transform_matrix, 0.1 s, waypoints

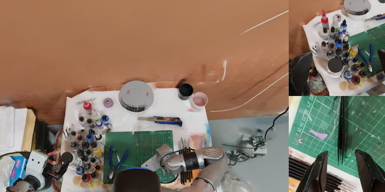R 172 -86 42, -2 0 -100, 86 52 -1, 33. L 160 276 278, 73 -34 -59, -40 -92 3, 82. Camera 14 -6 1121, 39 -1 -92, -2 -100 0
right matrix: -0.518 0.855 -0.018 0.172 0.855 0.518 0.002 -0.086 0.011 -0.015 -1.000 0.042; gripper: 0.033
left matrix: 0.550 -0.399 0.734 0.160 -0.211 -0.916 -0.340 0.276 0.808 0.032 -0.588 0.278; gripper: 0.082

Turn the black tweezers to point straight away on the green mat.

right matrix: -0.515 0.857 -0.015 0.170 0.857 0.516 0.005 -0.086 0.012 -0.011 -1.000 0.026; gripper: 0.032
